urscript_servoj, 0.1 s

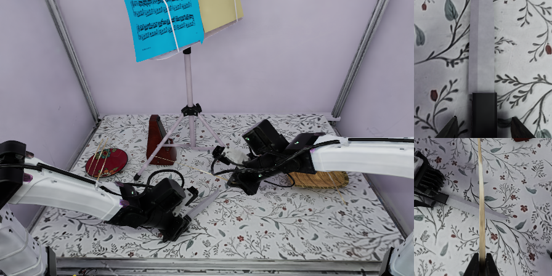R joints 51 94 66 -24 -9 -11, 249 -48 133, 26 57 -78, 91 -42 0, 4. L joints -61 94 41 -8 -8 -15, 190 105 19, 36 -35 -86, -70 -72 0, 51. Camera -177 8 663, 76 2 -65, 2 -100 -2
servoj([0.8897, 1.6440, 1.1547, -0.4261, -0.1636, -0.1982]) # right
rq_move(243) # right
servoj([-1.0629, 1.6388, 0.7087, -0.1353, -0.1385, -0.2631]) # left
rq_move(111) # left

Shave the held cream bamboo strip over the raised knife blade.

rq_move(255) # right
rq_move(120) # left
